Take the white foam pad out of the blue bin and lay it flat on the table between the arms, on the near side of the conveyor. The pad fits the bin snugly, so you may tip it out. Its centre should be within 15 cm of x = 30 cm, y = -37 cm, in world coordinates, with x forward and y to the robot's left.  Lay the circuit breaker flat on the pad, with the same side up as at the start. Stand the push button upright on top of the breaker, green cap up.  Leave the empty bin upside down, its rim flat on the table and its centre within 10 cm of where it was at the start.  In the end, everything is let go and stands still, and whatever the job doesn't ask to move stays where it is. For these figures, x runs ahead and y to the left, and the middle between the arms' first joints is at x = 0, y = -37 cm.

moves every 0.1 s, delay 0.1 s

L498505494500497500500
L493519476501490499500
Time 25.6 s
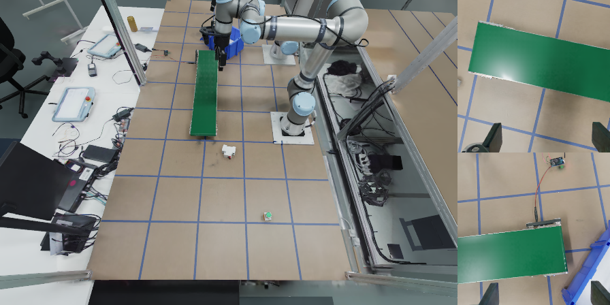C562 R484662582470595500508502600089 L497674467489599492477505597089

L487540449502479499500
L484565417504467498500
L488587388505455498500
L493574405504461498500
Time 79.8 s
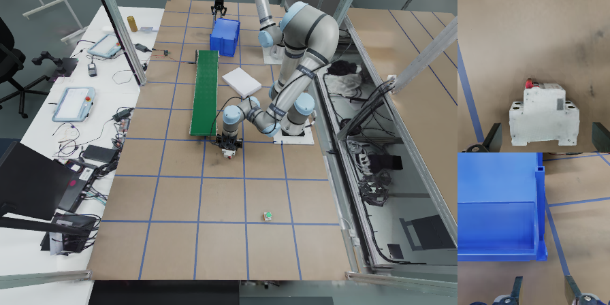C562 R488741702493565424401503512044 L514751388500600500402500519088

L501523499
L501523499
L501520500
L501517500
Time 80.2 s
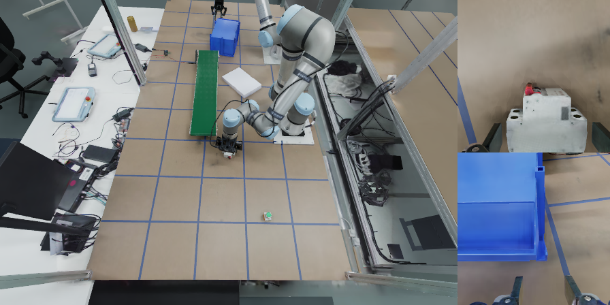C562 R488741702493565424401503512044 L515756388500600500402500520088

L501512500
L501509500
L500506500500500500460
L500504500500500500460
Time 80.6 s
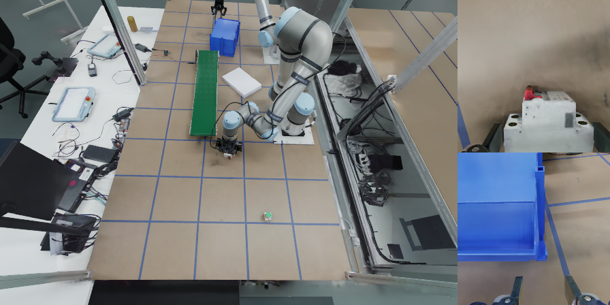C562 R488741702493565424401503512044 L515759388500600500402500520088

L500503500500500500460
hold
L501501500500500500460
L501500501500500500460
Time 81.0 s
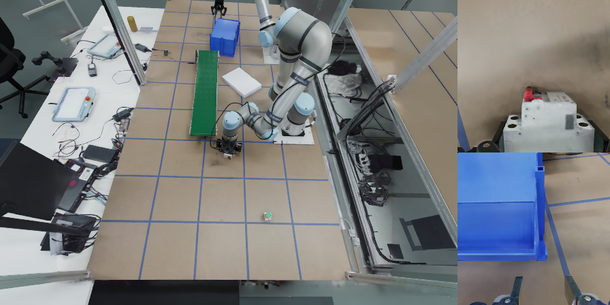C562 R488741702493565424401503512044 L515759388500600500402500520077

L501495501500500500460
L501489501
L501484501
L500480500
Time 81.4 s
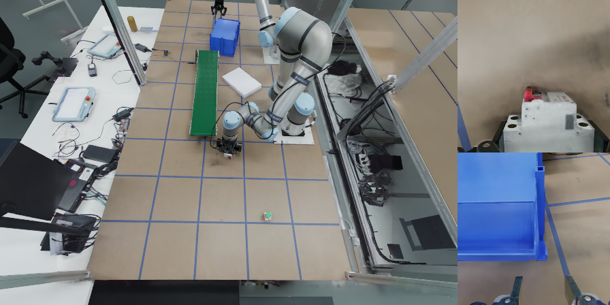C562 R488741702493565424401503512044 L515758388500600500402500520077

L499477499
L499477499
L499476499
L499476499
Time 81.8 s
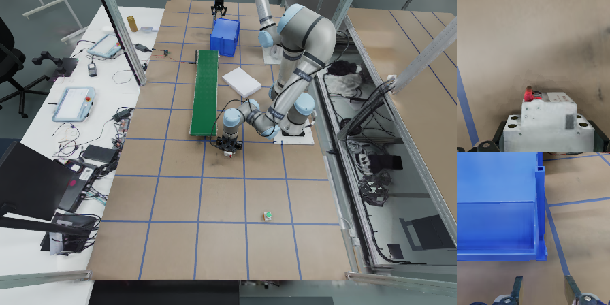C562 R488741702493565424401503512044 L515754388500600500402500520077

L499476499
L499476499
L499476499
L500475499
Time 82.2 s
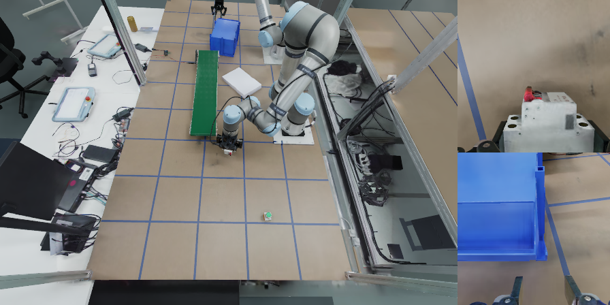C562 R488741702493565424401503512044 L515748388500600500402500520077

L500475499
L500475499
L499475499
L499476499
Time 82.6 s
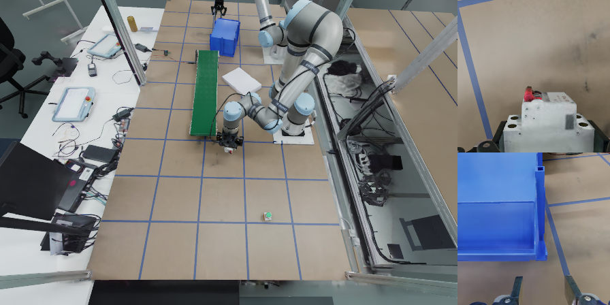C562 R488741702493565424401503512044 L515743388500600500402500520077

L499476499
L499476499
L500476499
L500476499
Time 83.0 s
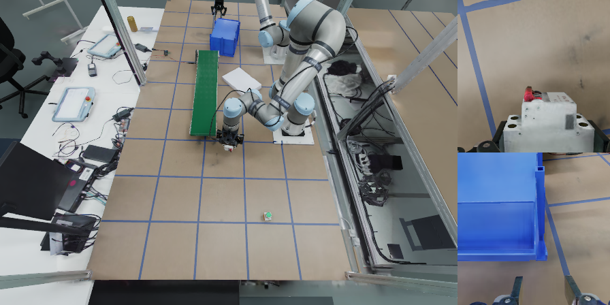C562 R488741702493565424401503512044 L515737388500600500402500520077

L500481499
L500486499
L499491499
L499495499
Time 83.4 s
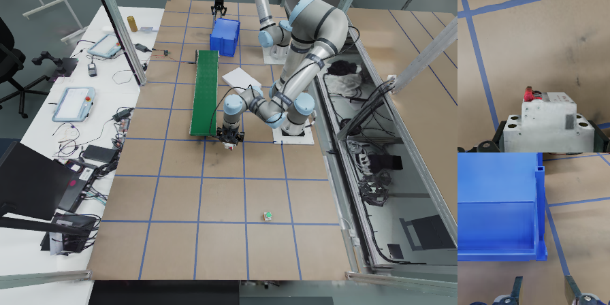C562 R488741702493565424401503512044 L515733388500600500402500520077

L499497499
L499498500
hold
hold
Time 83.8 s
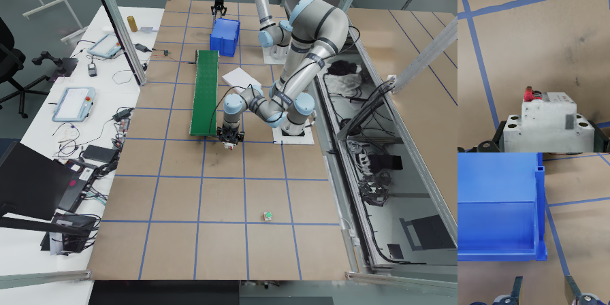C562 R488741702493565424401503512044 L515732388500600500402500520077

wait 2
L498500503500501500490
L493500513500506500490
L484499529500514500490
L475499549500524499490
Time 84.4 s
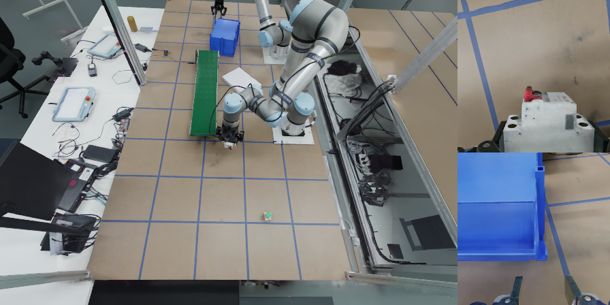C562 R488741702493565424401503512044 L514732390500600500402500522077

L467499572500534499490
L463499594500543499490
L462498616500551499490
L466498636500558499490
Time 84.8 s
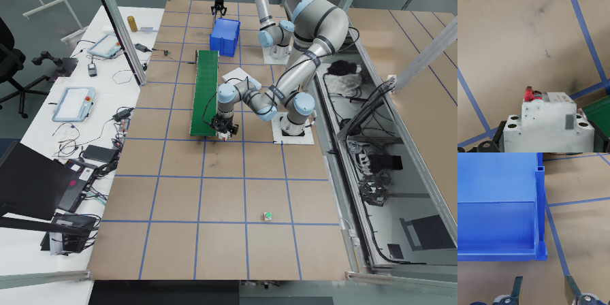C562 R488741702493565424401503512044 L507731404500600500411500545077

L476498610501547500490
L483498622501551500490
L493498634501555500490
L497499609500545499490
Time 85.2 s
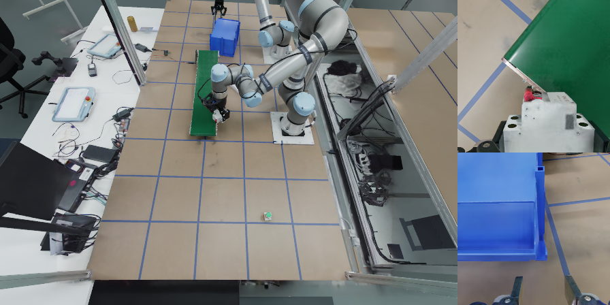C562 R488741702493565424401503512044 L499730433500600500438500578077

L507498626500551499490
L520498638500556499490
L519498611500545500490
L532498624500551500490
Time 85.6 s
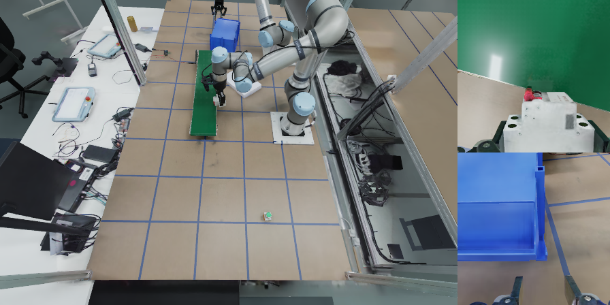C562 R488741702493565424401503512044 L500729464500600500476500597077

L545497629500554500490
L539498603500543500490
L551498609500547499490
L560498609500548499490
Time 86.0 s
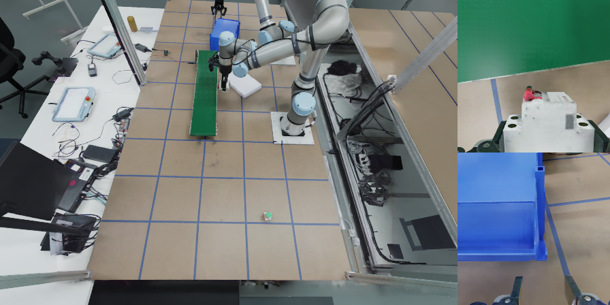C562 R488741702493565424401503512044 L509728495500600500522500598077

L570498611500551499490
L558499586500540500490
L560499578500538500490
L557499567500534500490
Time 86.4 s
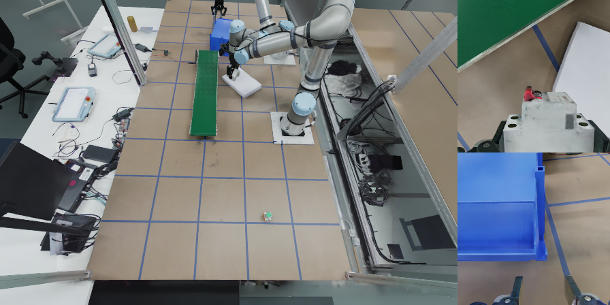C562 R488741702493565424401503512044 L524727520500600500556500583077

L553499558500530500490
L543500545500524500490
L530501530500516500490
L518501517500509500490
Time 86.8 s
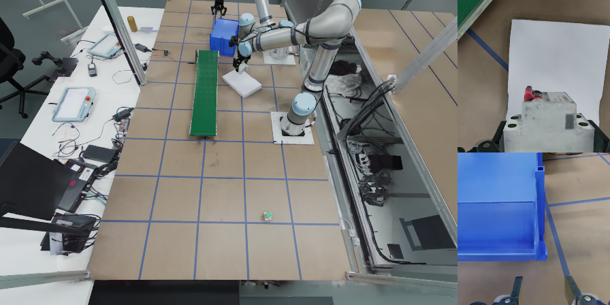C562 R488741702493565424401503512044 L534727532500600500573500569077

L509502508500505500490
L504502504
L502502502
L501502501
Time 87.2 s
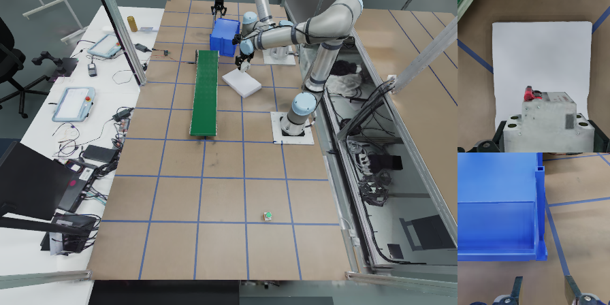C562 R488741702493565424401503512044 L538727535500600500576500564077

hold
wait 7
L498516501
L496551504500499500490
L497585504
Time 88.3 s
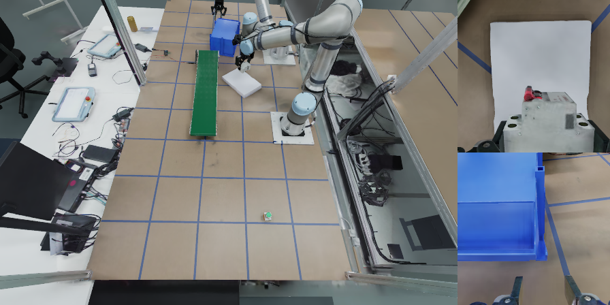C562 R488741702493565424401503512044 L538729535500600500577500564077

L499593503
L501574502
L502549500
L502527500
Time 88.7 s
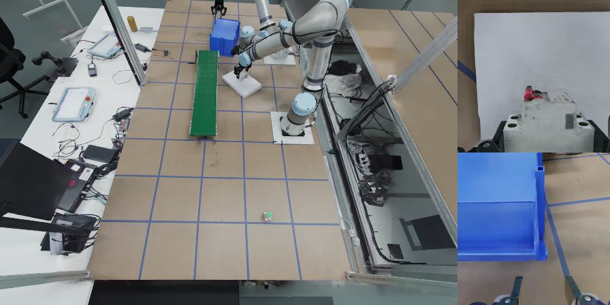C562 R488741702493565424401503512044 L537748536500600500576500565077

L502513500
L501506500
L501503501
hold
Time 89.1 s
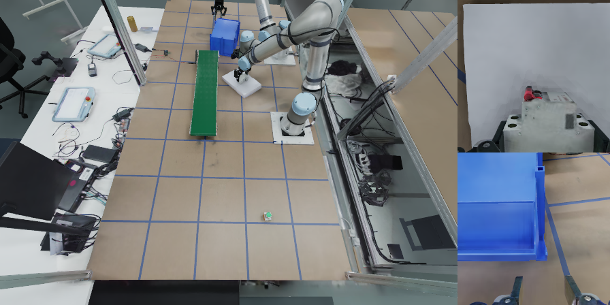C562 R488741702493565424401503512044 L537752536500600500576500565077

hold
hold
hold
hold
L499498500500499500514
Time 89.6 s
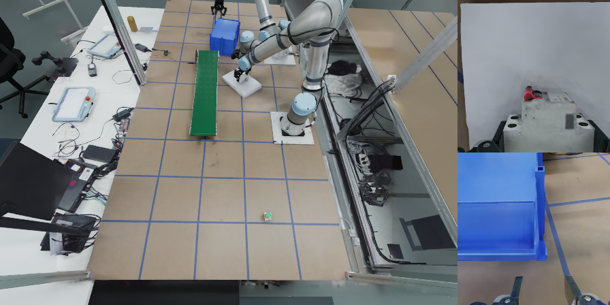C562 R488741702493565424401503512044 L538753536500600500576500565077

L499498500500499500512
L499498500500499500512
L499498500500500500512
L499492500500500500510
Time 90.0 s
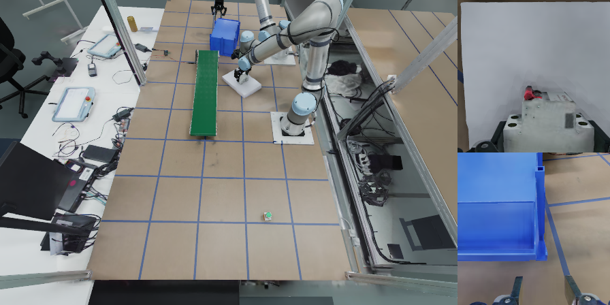C562 R488741702493565424401503512044 L538753536500600500576500565089

L499487500
L500483500
L500480500
L500478500
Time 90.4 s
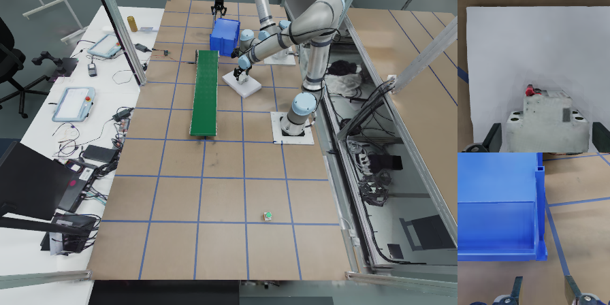C562 R488741702493565424401503512044 L537750536500600500576500565089

L500477500
L500477500
L500477500
L500477500
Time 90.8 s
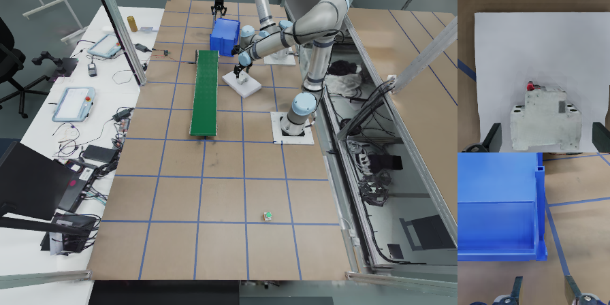C562 R488741702493565424401503512044 L537745536500600500576500565089

L500477500
L500477500
L501477500
L501477500
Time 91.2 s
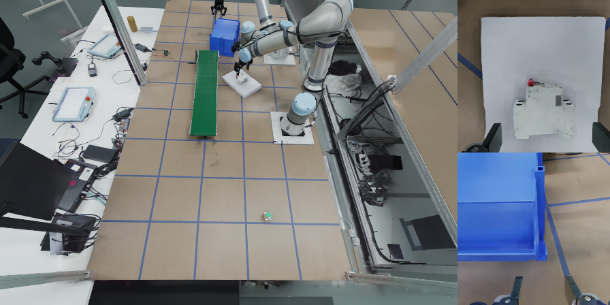C562 R488741702493565424401503512044 L537739536500600500576500565089

L501477500
L500483500
L500488500
L500493500
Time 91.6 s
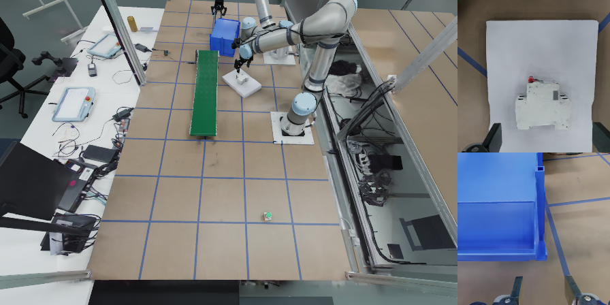C562 R488741702493565424401503512044 L537734536500600500576500565089

L500497500
hold
hold
hold
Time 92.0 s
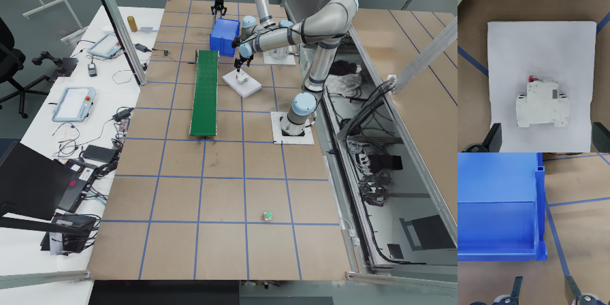C562 R488741702493565424401503512044 L537733536500600500576500565089

hold
L498500498
L490500493500497500500
L477501484500493500500
L462501472500488500500
L446501458500483500500
L431502442500478499500
L419503425500474499500
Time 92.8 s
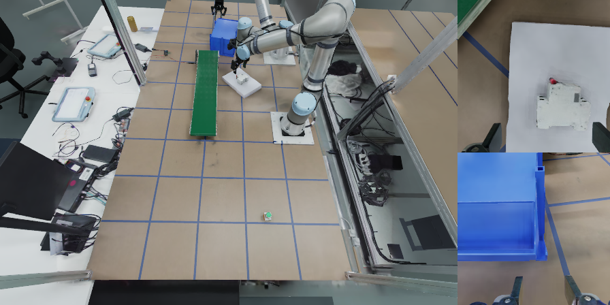C562 R488741702493565424401503512044 L529732530500600500570500571089

L411503407500469499500
L430503423499475499500
L427503408499472500500
L426504391499469500500
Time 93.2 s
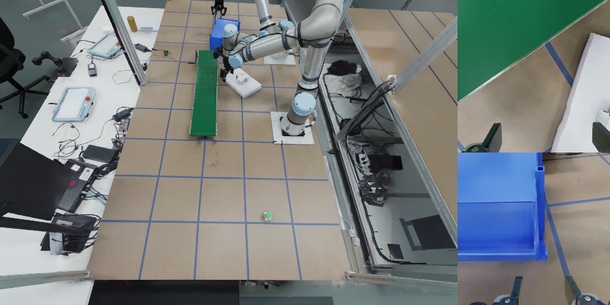C562 R488741702493565424401503512044 L508733509500600500550500586089

L442503410500475500500
L438504388500470500500
L440504367500466500500
L453503390500472499500
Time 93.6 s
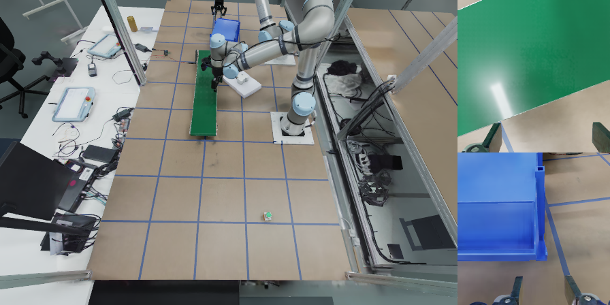C562 R488741702493565424401503512044 L494733487500600500532500595089

L455503366500467499500
L470503399500476499500
L474503373500470499500
L481504347500465500500
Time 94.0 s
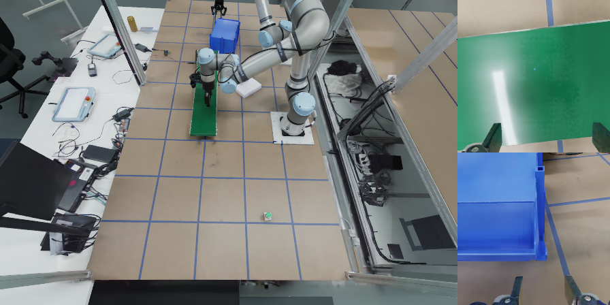C562 R488741702493565424401503512044 L482733455501600500504500600089

L487503372500471500500
L497503348500465500500
L501503387500474500500
L513503363500469500500
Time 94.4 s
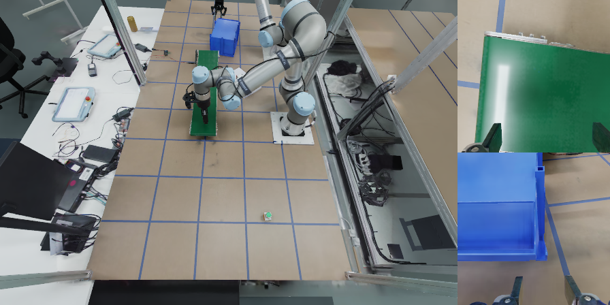C562 R488741702493565424401503512044 L479734425501600500481500598089

L513503396500477500500
L526503370500470500500
L523503400501477500500
L539503375501471500500
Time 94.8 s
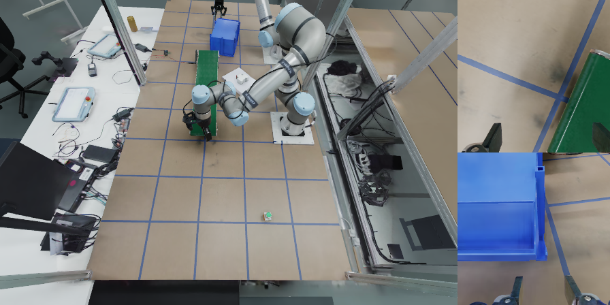C562 R488741702493565424401503512044 L482734397500600500459500591089

L533503405501478500500
L550503382500472500500
L569503366500467500500
L560503390500472500500
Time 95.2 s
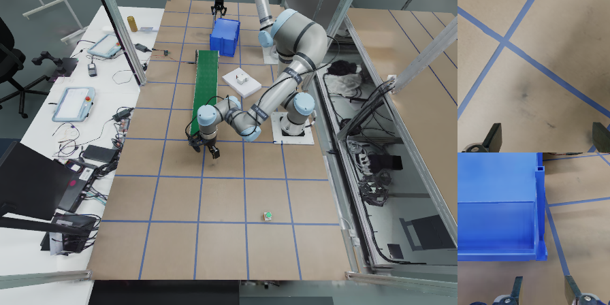C562 R488741702493565424401503512044 L491734370500600500441500581089

L577503380500469500500
L559503414500477500500
L575503405500474500500
L589503401501471500500
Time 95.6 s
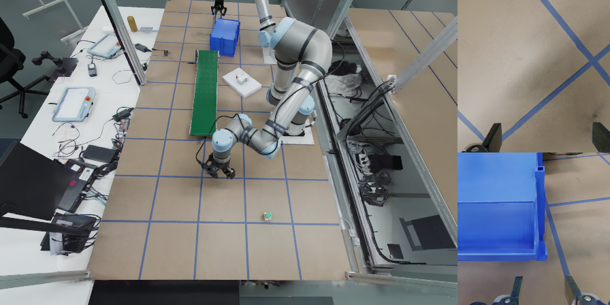C562 R488741702493565424401503512044 L508735340500600500422500562089

L574502421501477500500
L586502419501475500500
L592503423501474500500
L599503425500473500500
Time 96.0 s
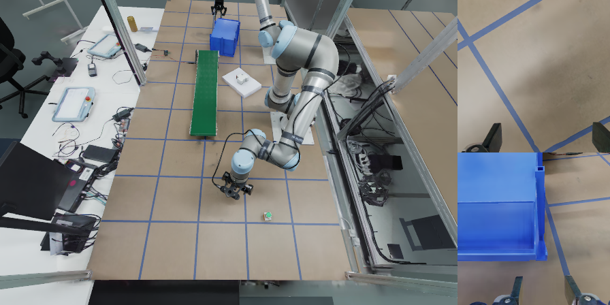C562 R488741702493565424401503512044 L526735321500600500412500547089

L600503431500474500500
L592503442500477500500
L577503455500481500500
L557502468500486500500
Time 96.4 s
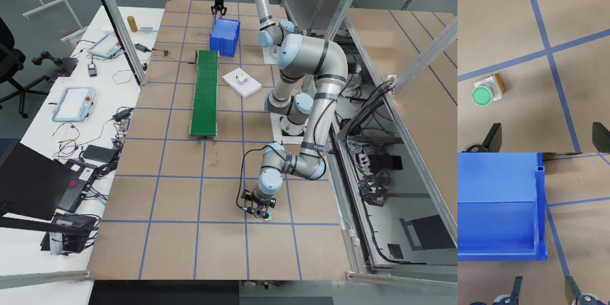C562 R488741702493565424401503512044 L549735305500600500404500527089

L537502480500491500500
L522502489500495500500
L511502494
L505502497
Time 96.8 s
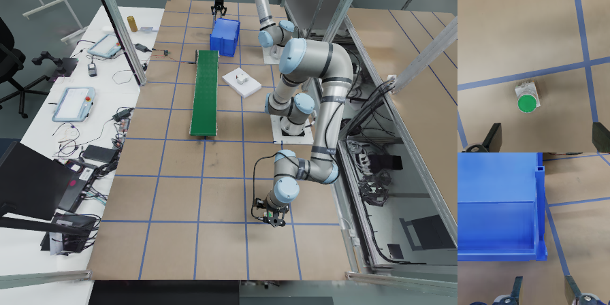C562 R488741702493565424401503512044 L559735299500600500402500518089

L503502498
L501502499
hold
hold
